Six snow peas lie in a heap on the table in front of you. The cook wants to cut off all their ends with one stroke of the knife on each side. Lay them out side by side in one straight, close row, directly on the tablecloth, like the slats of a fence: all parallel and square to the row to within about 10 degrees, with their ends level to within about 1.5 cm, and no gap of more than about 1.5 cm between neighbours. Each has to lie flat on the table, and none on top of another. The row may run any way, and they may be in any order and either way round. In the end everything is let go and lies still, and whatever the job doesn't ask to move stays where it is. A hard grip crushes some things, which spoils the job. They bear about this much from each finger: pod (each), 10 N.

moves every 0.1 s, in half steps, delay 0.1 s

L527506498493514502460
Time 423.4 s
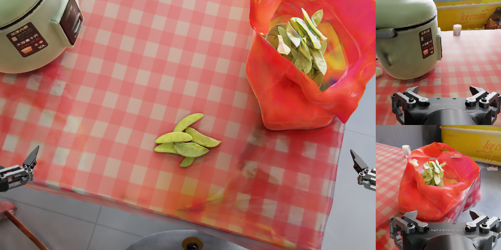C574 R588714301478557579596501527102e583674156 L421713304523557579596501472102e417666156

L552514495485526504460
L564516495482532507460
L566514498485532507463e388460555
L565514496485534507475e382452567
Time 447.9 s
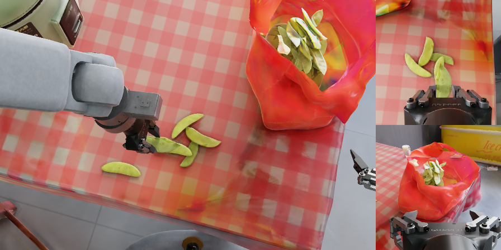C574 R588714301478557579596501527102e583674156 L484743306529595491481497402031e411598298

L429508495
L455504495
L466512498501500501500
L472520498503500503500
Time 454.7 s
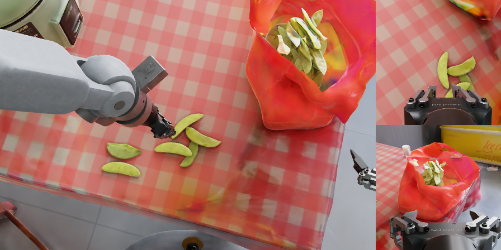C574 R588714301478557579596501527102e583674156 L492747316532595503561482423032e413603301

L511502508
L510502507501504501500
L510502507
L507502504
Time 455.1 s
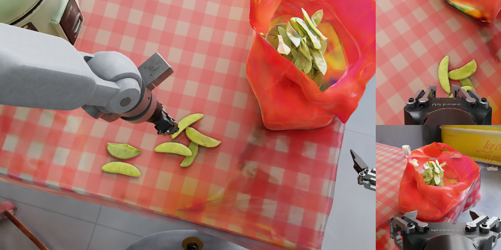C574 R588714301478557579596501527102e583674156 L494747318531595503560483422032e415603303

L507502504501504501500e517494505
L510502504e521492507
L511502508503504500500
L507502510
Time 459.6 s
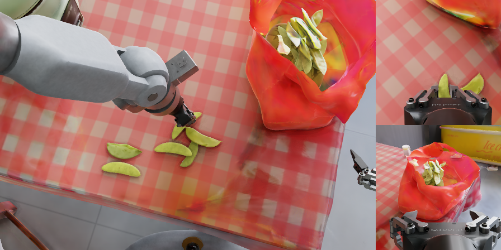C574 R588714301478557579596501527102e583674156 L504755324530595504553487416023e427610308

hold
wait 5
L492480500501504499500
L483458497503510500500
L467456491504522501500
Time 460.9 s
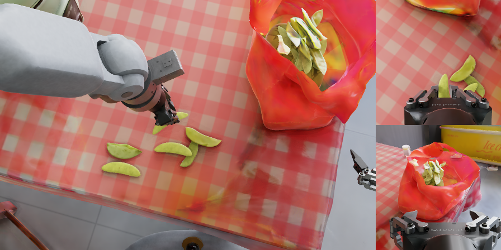C574 R588714301478557579596501527102e583674156 L494746321530595501530491405022e422599304

L447492477504536499500
L444500477506536500500
L447504474504534499500
L469502484501518499500e481498490
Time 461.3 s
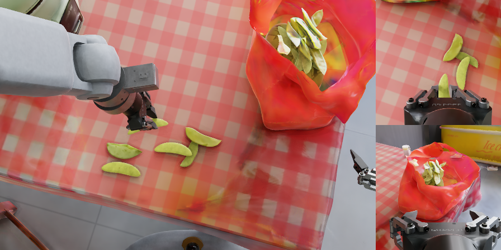C574 R588714301478557579596501527102e583674156 L483745317530595497504495400022e419594301

L473506488501516499500
L474510486501522499500
L467512485501520499500
L480506495503512500500
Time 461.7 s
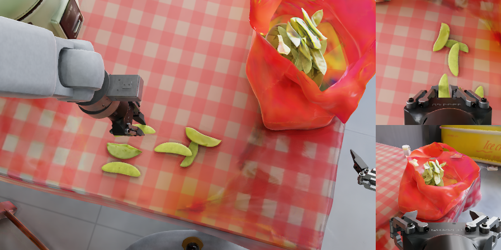C574 R588714301478557579596501527102e583674156 L477746314530595493488497401022e416594300

L487508496503510500500
L491512494501512499500
L489514495501510499500
L489512497500508500500
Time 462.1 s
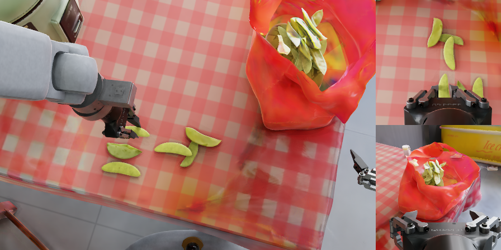C574 R588714301478557579596501527102e583674156 L474748313529595493480499402022e416594300

L493510499500508500500
L493512499501508499500
L493512496501508499500e492512500
L493510496501506499500
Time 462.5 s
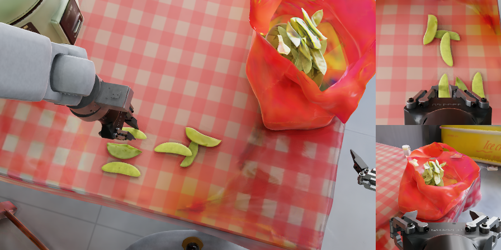C574 R588714301478557579596501527102e583674156 L472750313529595492474499403022e417595300

hold
hold
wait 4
L503508497500512500500
L506516494500524500500
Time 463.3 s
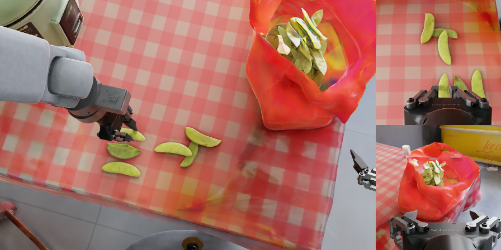C574 R588714301478557579596501527102e583674156 L472751313530595491471500404022e416597301

L504516496499516501500
L500514500
L500510500
L500506500
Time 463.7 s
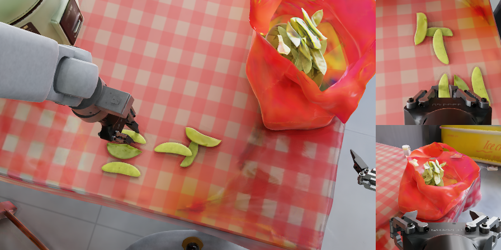C574 R588714301478557579596501527102e583674156 L472754312528595488463500407022e419599303

L501502501500502500506
L503500500500502500506
L501500499500500500505
hold
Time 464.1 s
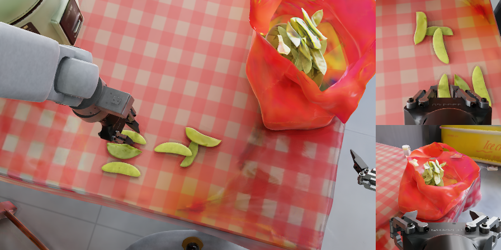C574 R588714301478557579596501527102e583674156 L472755312528595488462500407027e419599303

hold
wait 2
L501484499
L501470499
L518452495500490500506
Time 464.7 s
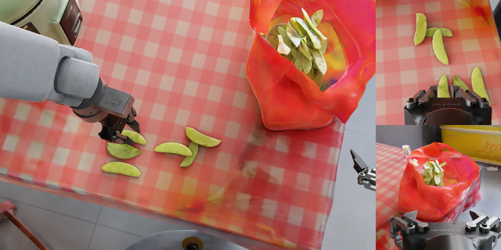C574 R588714301478557579596501527102e583674156 L473753312528595488462500407028e419598302

L535444487500478503506
L542466482500482500500e484486488
L532492484500490500500e489508497
L521506487500490500500
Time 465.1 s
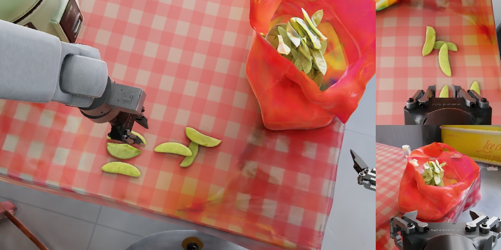C574 R588714301478557579596501527102e583674156 L478745311528596492474500404033e417593300

L520504491500494500500
L514504491499496499500
L514502494500496500500
L513502496
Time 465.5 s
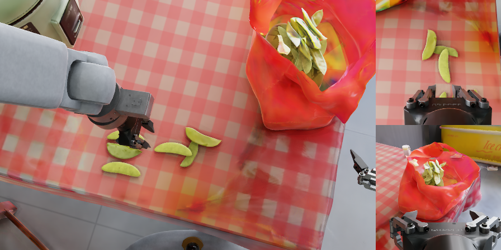C574 R588714301478557579596501527102e583674156 L482746309529596493479500402033e417595300

L514502494500496500500
L513502496
L508502494
L504500499
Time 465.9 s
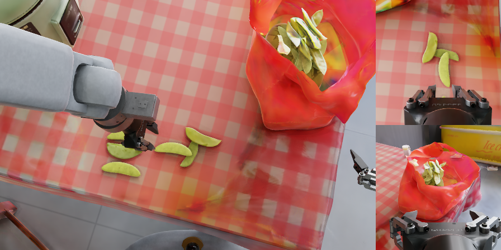C574 R588714301478557579596501527102e583674156 L484747308529596494481500402033e418596301

hold
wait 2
L517506497497498497500
L534510494493498496500
L538514495493498496500
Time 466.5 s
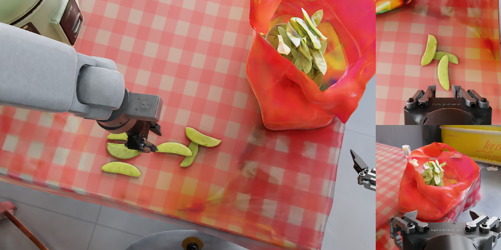C574 R588714301478557579596501527102e583674156 L486748307530595492482498402033e418597302

L533514501496498496500
L523512500496498496500
L514512500
L510514501
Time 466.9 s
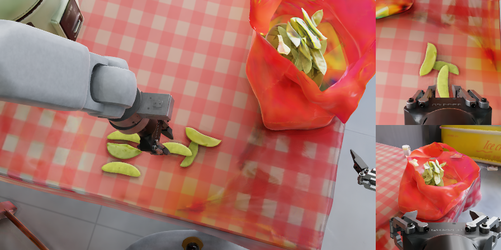C574 R588714301478557579596501527102e583674156 L492750306532594489483495402033e421601304

L507514501
L507512504
L507512504
L506510503
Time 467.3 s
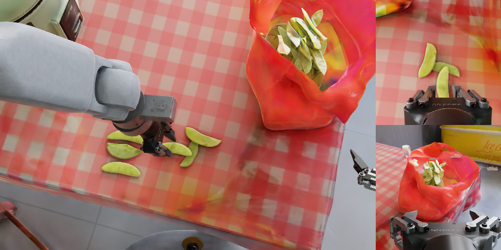C574 R588714301478557579596501527102e583674156 L493753306532594489483494402033e422604305

L503508503
L501508504
L501506504
L501504504
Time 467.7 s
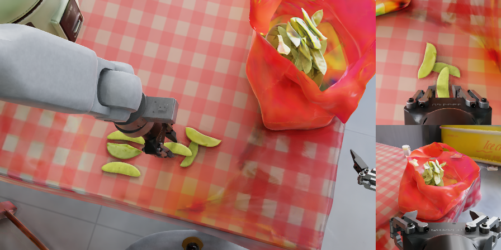C574 R588714301478557579596501527102e583674156 L494755306532594489483494402033e423605306

hold
hold
hold
hold
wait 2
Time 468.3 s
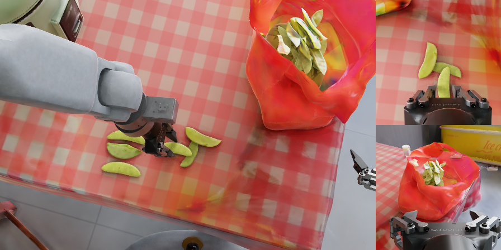C574 R588714301478557579596501527102e583674156 L494755306532594489483494402033e423606306

hold
L500500500500500500495
L500500500500500500495
L500500500500500500495
L500500500500500500495
L500500500500500500495
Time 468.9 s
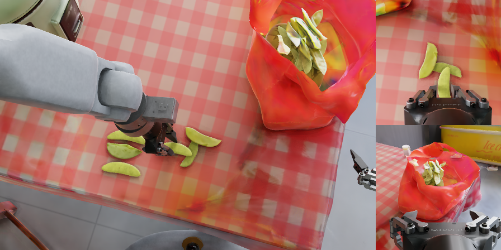C574 R588714301478557579596501527102e583674156 L494755306532594489483495402028e423606306

L500500500500500500495
L500500500500500500495
hold
hold
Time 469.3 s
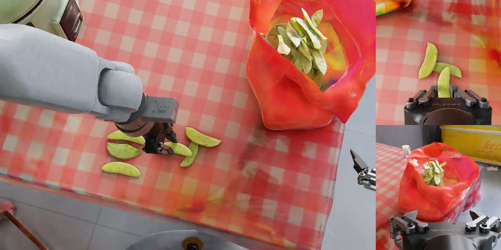C574 R588714301478557579596501527102e583674156 L494755306532594489483495402024e423605306

hold
L492476506501502501508
L485454510
L465452519501500504500
L447464523503500506500
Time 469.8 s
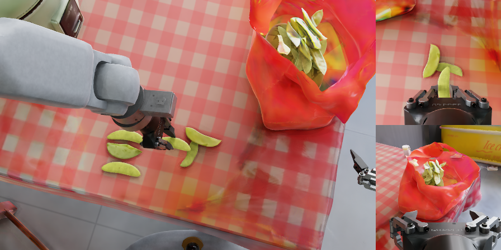C574 R588714301478557579596501527102e583674156 L492749308532594490482496402024e422601304

L448472525
L447486526501500504500
L444498529503500506500
L445500533503500506500e473500488
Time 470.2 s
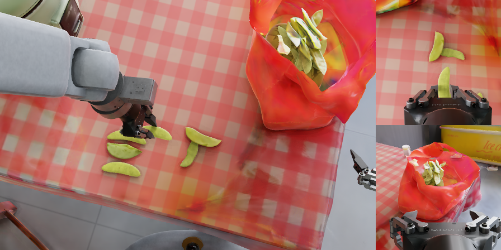C574 R588714301478557579596501527102e583674156 L482745314529595492482497402024e417595301

L466500520e479502490
L478510517501498501500
L479516510503500503500
L476520510
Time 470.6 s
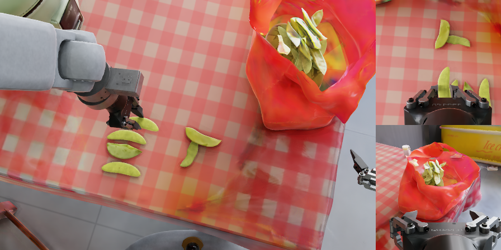C574 R588714301478557579596501527102e583674156 L475746318527596494481499402024e414596299

L482516510
L483512509
L486510506
L489510503500500503500
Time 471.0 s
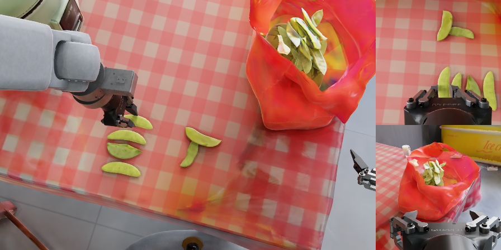C574 R588714301478557579596501527102e583674156 L472749320526596495481499402024e414597300

L489508503
L489508503
L487508504
L493506502
